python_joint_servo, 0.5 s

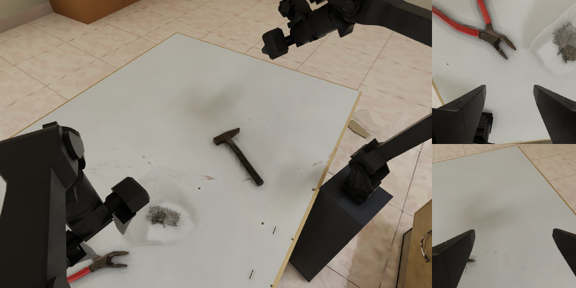R joints 1 72 75 -44 1 0, 361 -312 272, 74 -2 -67, -2 -100 1, 86. L joints -12 77 66 -81 0 -21, 198 268 148, -3 0 -100, 17 -99 -1, 51. Camera -69 223 625, 53 -40 -75, -61 -79 0
right.servo_j([0.011, 1.263, 1.304, -0.773, 0.026, 0.006])
right.gripper.move(0.086)
left.servo_j([-0.201, 1.338, 1.155, -1.417, 0.002, -0.375])
left.gripper.move(0.051)

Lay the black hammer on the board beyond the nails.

right.servo_j([0.273, 1.703, 1.428, -0.967, 0.014, 0.359])
left.gripper.move(0.052)
